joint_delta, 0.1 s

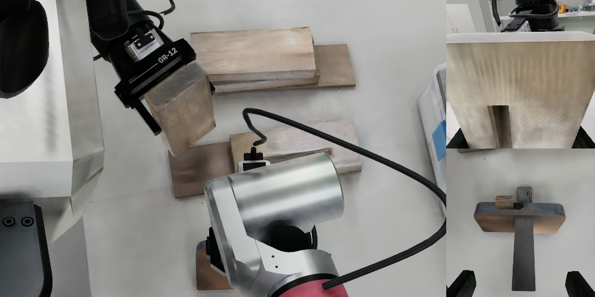R joints -95 -66 88 -133 106 -72 102, 237 -141 164, 0 -1 -100, 99 -14 0, 85. L joints 11 57 -33 -124 -15 -24 64, 176 86 177, 46 -87 -17, -89 -45 -8, 81. Camera 161 -311 988, 7 37 -93, 98 -19 0

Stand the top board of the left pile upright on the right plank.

R496500504500499503500501 L492414472549500495513487
